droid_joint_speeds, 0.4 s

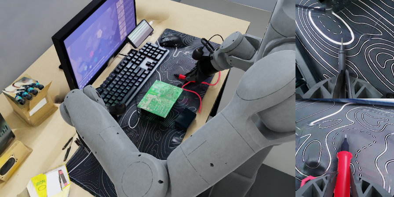R joints -135 -103 92 -132 -24 46 20, 278 -179 21, 61 2 -79, 4 -100 0, 18. L joints 46 -46 -29 -80 10 -13 -72, 399 142 18, -10 -39 -91, -80 58 -16, 8. Camera 70 574 852, 28 -56 -78, -90 -44 0

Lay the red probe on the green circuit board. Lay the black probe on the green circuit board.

[-0.01, 0.04, -0.01, -0.08, -0.01, 0.06, 0.05, 1.00, -0.03, 0.04, -0.02, -0.08, -0.04, 0.05, -0.06, 1.00]
